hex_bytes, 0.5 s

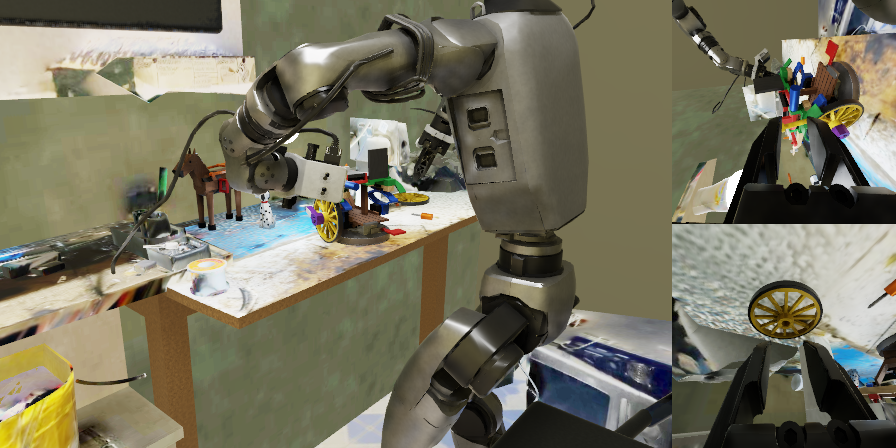R 173 236 1146, -41 91 8, -19 0 -98, 30. L -10 181 830, 59 26 76, -19 97 -17, 23. Camera 302, 0 29 96, 100 0 0

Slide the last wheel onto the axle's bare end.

80580D8A88038017FFA07800800800800800800B4E
